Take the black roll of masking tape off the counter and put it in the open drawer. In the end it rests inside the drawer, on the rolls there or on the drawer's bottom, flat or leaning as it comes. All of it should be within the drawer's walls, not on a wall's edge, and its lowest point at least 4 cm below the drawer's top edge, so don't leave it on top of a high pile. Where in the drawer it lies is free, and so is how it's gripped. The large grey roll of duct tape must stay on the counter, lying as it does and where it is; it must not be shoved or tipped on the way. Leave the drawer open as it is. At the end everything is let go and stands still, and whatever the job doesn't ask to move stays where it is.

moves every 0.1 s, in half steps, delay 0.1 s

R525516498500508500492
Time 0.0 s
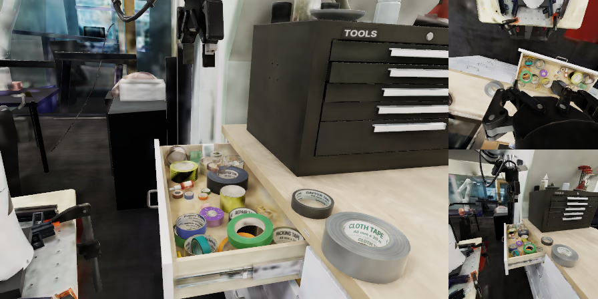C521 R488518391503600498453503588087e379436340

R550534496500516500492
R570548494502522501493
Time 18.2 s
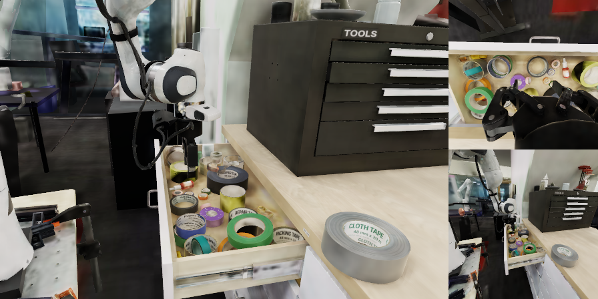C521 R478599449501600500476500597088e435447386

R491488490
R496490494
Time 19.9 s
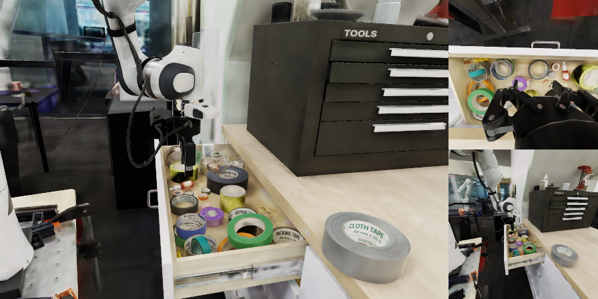C521 R476597447499600500475500597088e433445384

R503500503
R505500504
R505500504
R503500503
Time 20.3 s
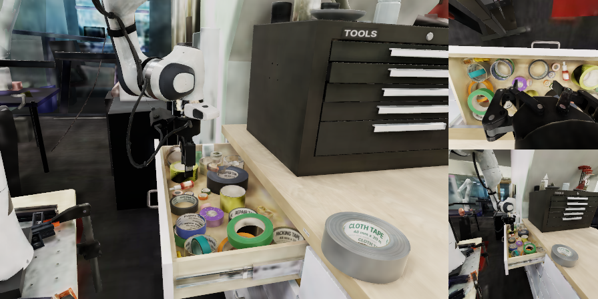C521 R476597447499600500475500597088e434445384

hold
hold
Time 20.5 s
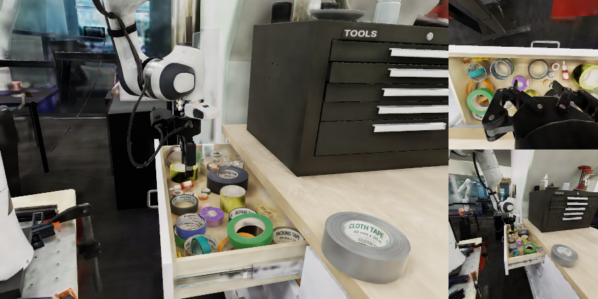C521 R476597448500600500475500597088e434446384

hold
hold
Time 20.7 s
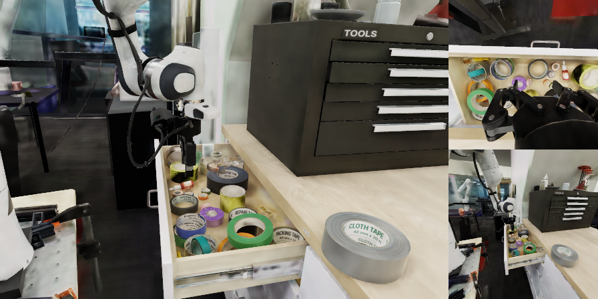C521 R476597448499600500475500597088e434446384

hold
hold
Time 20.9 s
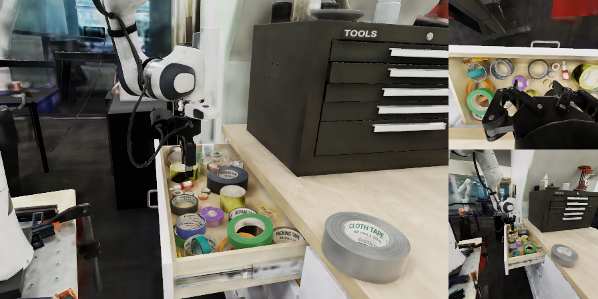C521 R476597448499600500475500597088e434446384

hold
hold
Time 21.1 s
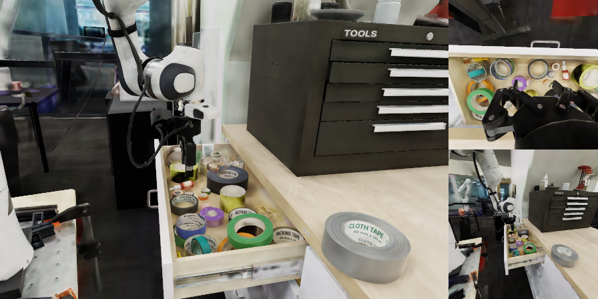C521 R476597448499600500475500597088e434446384

done
